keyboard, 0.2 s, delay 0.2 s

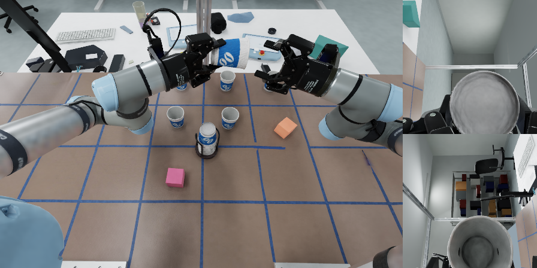R 154 308 404, -87 0 50, 0 100 -1, 87. L 52 305 422, 87 0 50, 0 -100 0, 62. Camera 734, 0 87 49, 100 0 0

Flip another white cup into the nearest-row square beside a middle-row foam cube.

L> x1
